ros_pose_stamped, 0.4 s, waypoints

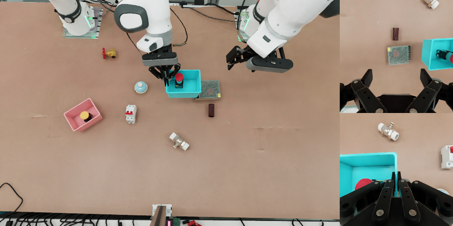R 462 12 207, 47 12 -87, -1 -99 -15, 6. L 465 280 329, 0 -14 -99, -1 -99 14, 88. Camera 837 29 936, -31 0 -95, -1 100 0
right_pose: {position: {x: 0.4619, y: 0.0117, z: 0.2069}, orientation: {x: -0.967, y: 0.024, z: -0.243, w: 0.069}}
right_gripper: {position: 0.0061}
left_pose: {position: {x: 0.4647, y: 0.2803, z: 0.3286}, orientation: {x: 0.997, y: -0.007, z: 0.003, w: 0.072}}
left_gripper: {position: 0.0884}

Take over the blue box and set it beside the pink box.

right_pose: {position: {x: 0.4616, y: 0.0117, z: 0.2067}, orientation: {x: -0.968, y: 0.024, z: -0.242, w: 0.069}}
right_gripper: {position: 0.0000}
left_pose: {position: {x: 0.4616, y: 0.2924, z: 0.3341}, orientation: {x: 0.997, y: -0.010, z: 0.002, w: 0.077}}
left_gripper: {position: 0.0886}
